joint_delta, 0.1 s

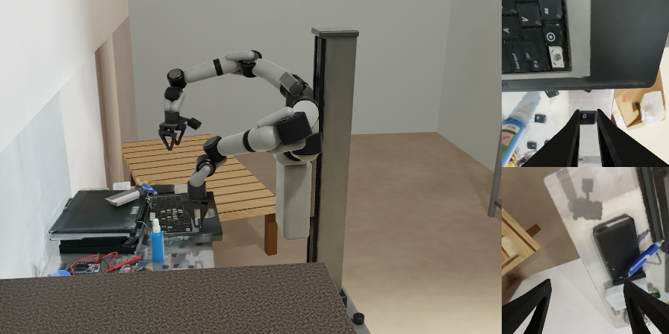R joints -112 52 -109 -70 -1 -62 -56, 428 -294 177, 0 0 -100, 42 91 0, 67. L joints -89 68 -91 -128 15 46 -58, 370 187 74, 0 0 -100, -100 1 0, 16. Torso joints 309. Base. Camera 453 1826 855, -14 -93 -34, -99 15 0

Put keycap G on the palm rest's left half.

R500500500500500500500501 L499482500481518539517496 B500500500
